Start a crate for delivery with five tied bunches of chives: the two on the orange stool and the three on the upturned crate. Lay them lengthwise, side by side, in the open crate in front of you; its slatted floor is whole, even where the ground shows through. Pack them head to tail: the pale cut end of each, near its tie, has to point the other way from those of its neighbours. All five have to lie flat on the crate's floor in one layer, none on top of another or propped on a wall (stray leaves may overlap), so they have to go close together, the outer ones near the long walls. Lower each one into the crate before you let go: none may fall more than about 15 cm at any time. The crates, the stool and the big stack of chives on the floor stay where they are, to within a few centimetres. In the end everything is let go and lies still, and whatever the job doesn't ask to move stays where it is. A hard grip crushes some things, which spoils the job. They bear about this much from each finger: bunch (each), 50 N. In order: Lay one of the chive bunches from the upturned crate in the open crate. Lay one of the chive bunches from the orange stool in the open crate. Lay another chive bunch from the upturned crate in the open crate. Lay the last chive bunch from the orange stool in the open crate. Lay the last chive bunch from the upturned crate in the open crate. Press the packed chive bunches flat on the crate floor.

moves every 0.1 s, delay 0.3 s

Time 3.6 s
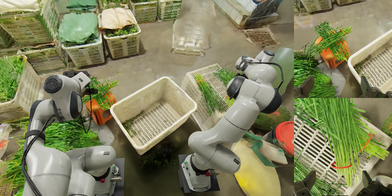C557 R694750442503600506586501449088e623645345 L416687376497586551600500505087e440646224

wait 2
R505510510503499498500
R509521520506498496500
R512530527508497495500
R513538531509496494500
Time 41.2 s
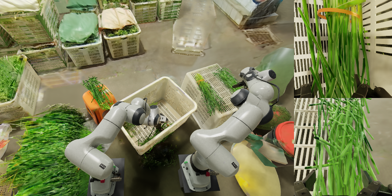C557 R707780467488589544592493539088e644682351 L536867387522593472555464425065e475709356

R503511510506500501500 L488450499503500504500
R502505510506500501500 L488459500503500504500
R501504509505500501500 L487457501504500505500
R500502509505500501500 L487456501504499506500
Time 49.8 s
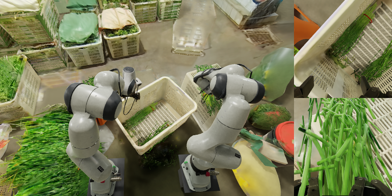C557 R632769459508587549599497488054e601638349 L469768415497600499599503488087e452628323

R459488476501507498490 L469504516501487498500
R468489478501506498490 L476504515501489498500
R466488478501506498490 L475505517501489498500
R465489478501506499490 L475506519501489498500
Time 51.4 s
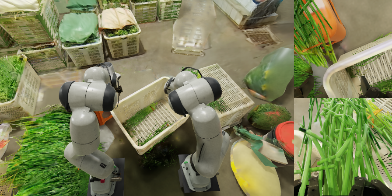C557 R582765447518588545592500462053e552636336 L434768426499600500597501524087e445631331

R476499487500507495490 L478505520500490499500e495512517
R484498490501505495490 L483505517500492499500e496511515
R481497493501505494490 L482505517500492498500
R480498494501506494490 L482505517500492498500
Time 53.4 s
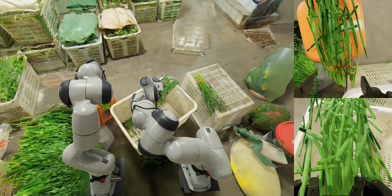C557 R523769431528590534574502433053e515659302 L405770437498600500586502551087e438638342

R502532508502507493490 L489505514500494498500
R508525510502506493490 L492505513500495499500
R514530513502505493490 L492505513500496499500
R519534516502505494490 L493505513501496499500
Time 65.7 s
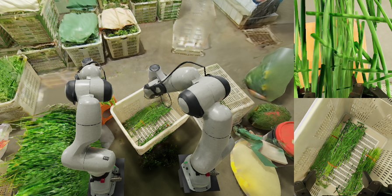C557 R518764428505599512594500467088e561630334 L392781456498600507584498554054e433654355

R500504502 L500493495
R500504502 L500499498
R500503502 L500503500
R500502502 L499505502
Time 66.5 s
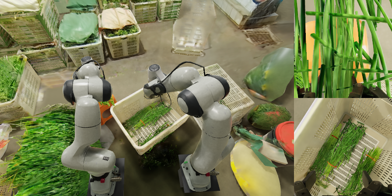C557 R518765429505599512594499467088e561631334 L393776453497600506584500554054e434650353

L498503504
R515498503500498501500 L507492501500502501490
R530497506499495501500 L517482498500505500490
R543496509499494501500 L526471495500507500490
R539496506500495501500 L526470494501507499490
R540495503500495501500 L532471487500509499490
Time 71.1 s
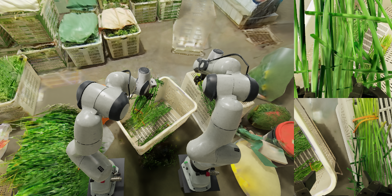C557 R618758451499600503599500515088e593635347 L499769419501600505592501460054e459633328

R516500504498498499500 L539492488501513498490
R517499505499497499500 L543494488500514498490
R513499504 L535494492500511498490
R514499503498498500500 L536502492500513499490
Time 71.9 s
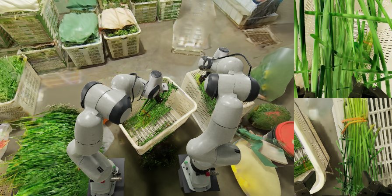C557 R628758454499600502598500520088e596638350 L520767411504600506581501441054e463633326

R511500503 L528530498499511498490
R511500503498498500500 L527537498499510497490
R509500502 L522529499500508497490
R510500502 L519533500500508497490
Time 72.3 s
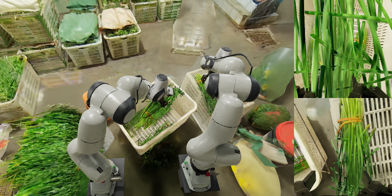C557 R632757454499600502598500522088e598639351 L528772408503600504574500433054e467636328

R510500503 L516536501499508497490
R510500503499499499500 L514540501499509497490
R507500502 L512531502499507497490
R506500501 L512535502499507496490
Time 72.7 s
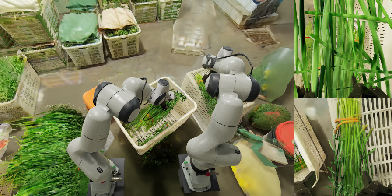C557 R635757455499600501597501523088e599640352 L533783406504600503569499428054e471643333

R506499501 L511537503499507496490
R507499501498499500500 L511541502499507496490
R506499500 L511532503499506496490
R505500500 L511535503498505496490
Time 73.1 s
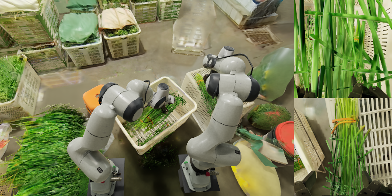C557 R637757456499600501597500524088e600641352 L533795405504600502565499424054e475649337

R504500501 L511537503498505495490
R503500501 L511542503498504495490
R502500500 L510533503498503495490
L510536503498503495490
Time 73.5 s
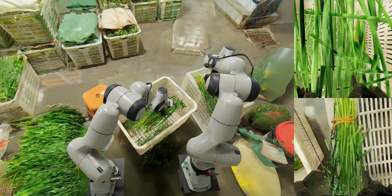C557 R638757456499600501597501525088e600642353 L534805405505600501563498422054e477655341

L511538503498502495490
L511542503498502495490
L511532503498502495490
L511535503498502495490
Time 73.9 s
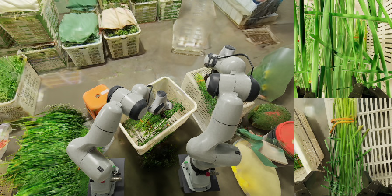C557 R639757456499600500597501525088e600642353 L534818405506600499561496421054e479665346

L512538503498502494490
L512542503498501494490
L511533503498501494490
L511537503498501495490
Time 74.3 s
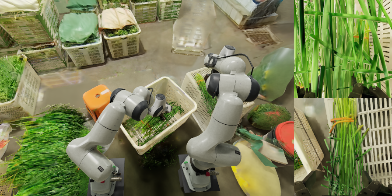C557 R639757456499600500597501525088e600642353 L534829405507600498561494421054e480674349

L511539503499501495490
L512543503499501495490
L512533502499501495490
L512537502499501495490
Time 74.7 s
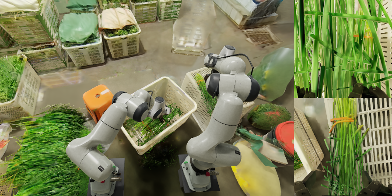C557 R639757456499600500597501525088e600642353 L534839405508600496560492421054e480683352

L512539503500501496490
L512541504500501496490
L511534503500501496490
L511532503500501496490
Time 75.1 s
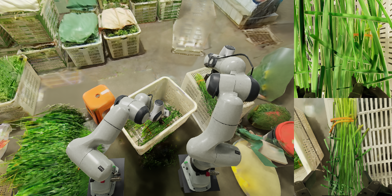C557 R639757456499600500597501525088e600642353 L534852404508600496560492421054e481695353

L511528502500501496490
L512524503500501496490
L511520502500501496490
L511517501500501496490
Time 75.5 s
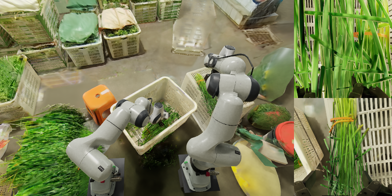C557 R639757456499600499597501525088e601642353 L534862405509600496560492421054e481705353

L510514501499501497490
L510511501499501497490
L509510500499501497490
L509510500499501497490
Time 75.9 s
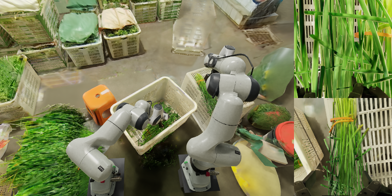C557 R639757456499600499597501525088e601642353 L534869405509600497560492421054e481712352

L508510499499501497490
L508508499498501498490
L507505498498501498490
L507502498498501498490
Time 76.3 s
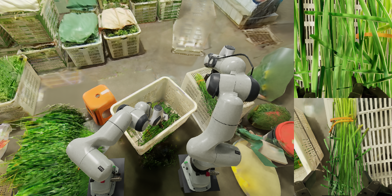C557 R639757456499600499597501525088e601642353 L535872406510599497560492421054e480716351

L507501498499501497490
L507500498499501497490
L507500498499501497490
L506500499
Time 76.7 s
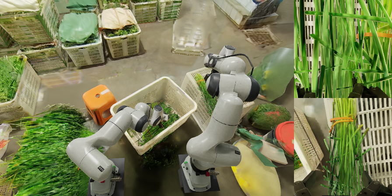C557 R639757456499600499597501525088e601642353 L535873406510599497560492421054e480718351

L504500500
hold
hold
hold
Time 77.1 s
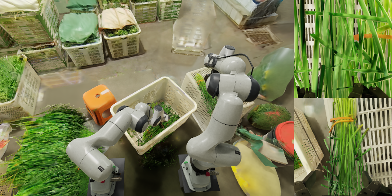C557 R639757456499600499597501525088e601642353 L536873405511599496559491420054e480718350

hold
hold
hold
hold
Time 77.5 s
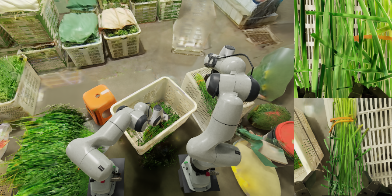C557 R639757456499600499597501525088e601642353 L536873405512599496560489420054e479719351

R502515501 L500500499500500500514
R504530502500499500500 L500500499500500500511
R506544502501498500500 L500500499500500500511
R506541503 L500500499500500500506
R506545503 L499501498
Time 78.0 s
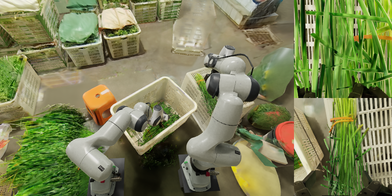C557 R639758456499600499597501525088e601643354 L536873405512599496559489420056e479719351

R505545503 L498502497
R504542504 L498502497
R503545504 L497491497
R502548504 L495480498
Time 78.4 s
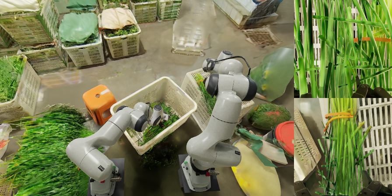C557 R641770456500600499597500525088e602647357 L537873406513599496559489420065e479719351

R502540505 L495477498
R502535506 L493464498
R501530506 L490453498
R501521507502498501500 L488445498499499502500
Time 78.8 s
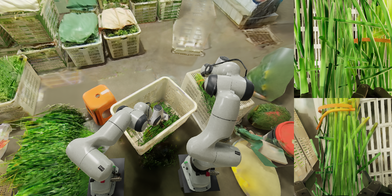C557 R641782455501600498597500525088e603653361 L537872406513599497559490420065e479718351

R501515506502498501500 L486440497499499503500
R501510506502498501500 L485438496499499503500
R501506505 L485450494498499503500
R500504505 L484451493498499504500
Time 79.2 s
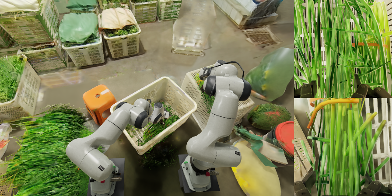C557 R641791455501600498597499526088e604658364 L538862408513599498559490420065e480709353

R500504504 L483451493498499504500
R500504504 L483448494498498504500
R500504504 L484456493498498504500
R501504503 L484453493498498504500
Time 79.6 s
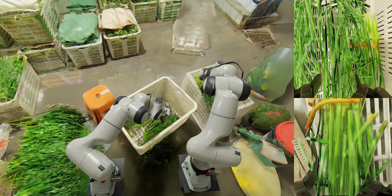C557 R641792456501600498597499526088e604659365 L538848410513599498558491419065e480695354

R500504503 L484451493499497504500
R500503502 L484447494499497504500
R500502501 L484455493499497504500
R501500501500500501460 L484452493499497505523
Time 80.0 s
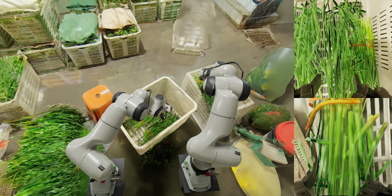C557 R642792456501600499596499527088e605659365 L538838411512599498557492418065e479685353

R501499500500500501460 L485451492499497505523
R501498500500500500460 L486447493499497505522
R500499499500501500460 L486455492499497504509
R500500499500500500460 L486453492500497505500
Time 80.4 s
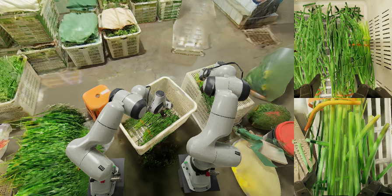C557 R641793457500600500596500528080e605660365 L537824412511599499557493418072e477674351

R500500499500500500460 L486452491500497505500
R500500499500500500460 L487448491500497505500
R500500499500500500460 L488456492500497504500
L487454492500497504500
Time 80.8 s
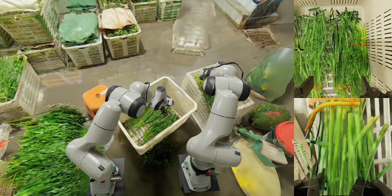C557 R642793457500600500596500527054e605660365 L537813412510600499557493418087e476666348

L486452492500497505500
L486449492500497505500
L487457493501497505500
R500483499 L487445493501497505500
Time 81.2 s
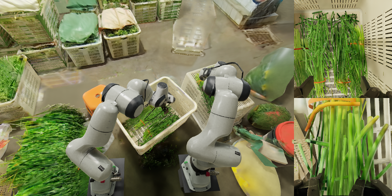C557 R642793457500600500596500527054e605660365 L537801412509600499558494418087e474657344

R500466499 L487435493502497505500
R491445496500504500490 L486430493502497505500
R482426492499508500490 L486429493502497505500
R481432491499507500490 L485449493502498505500
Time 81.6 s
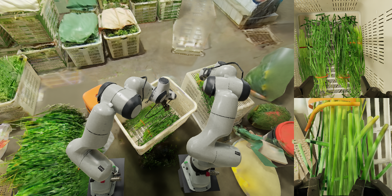C557 R642793457500600500596500528054e605659365 L537787412507600499558495419087e471649339

R476441486499507499490 L484469494501498505500
R476456482499507499490 L485486495501497505500
R477469480498507499490 L485495496501497505500
R480475480498506499490 L487496497501497504500
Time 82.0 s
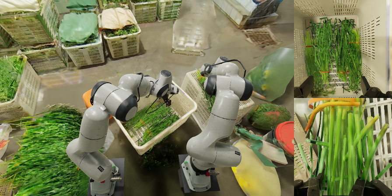C557 R639780459499600501597501523054e603654362 L537769411506600500558497418087e468640333

R483476483498505499490 L488495498501497504500
R486476485498505498490 L488493498502498504500
R488475487499505498490 L488493498502498504500
R489475487499504498490 L488492498502498504500
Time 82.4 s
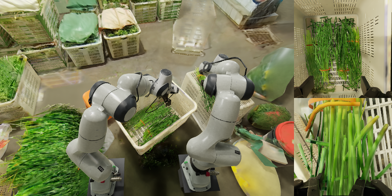C557 R634775457498600501598501519054e600648358 L536767410505600500558497419087e467639331

R489474487499504499490 L488491499502497504500
R489474487499504499490 L488490499502497504500
R491476487499503499490 L487491499502497504500
R493478488499503498490 L487492498501498504500
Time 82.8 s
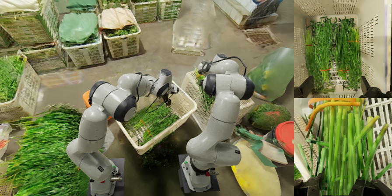C557 R631773456499600501599501516054e599646357 L536767410505600500558497418087e467639331

R494480489 L487493498501498504500
R495482489 L487493498501498504500
R496482490 L488493498501498504500
R496482490 L489493499502498504500
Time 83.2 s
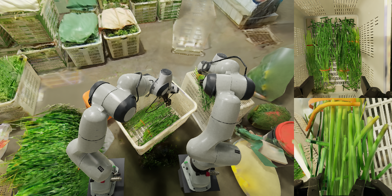C557 R630771455498600501599501514054e598645356 L536766410505600500558497419087e467638331

R497482492 L492495498501498503500
R498485494 L496497498
R500490496 L498500498
R502497498
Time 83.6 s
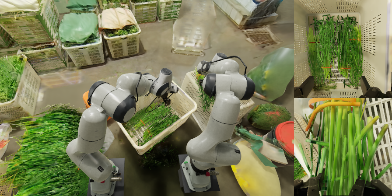C557 R629770454499600500599501513054e597643355 L534765410502600500559499420087e467637330

R503503500 L500503501
R502505501 L501502502
R502505503 L502501502
R502504504 L502501502
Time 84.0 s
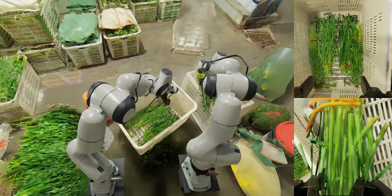C557 R628766452500600500599500512054e596640352 L533764409501600501560500420087e466637329

R502503505 L502501502
R501503505 L502501502
R501503505 L502501502
R502503505 L502501502
R502503506 L502501502
R501502506 L502501502
R501501505 L502501502
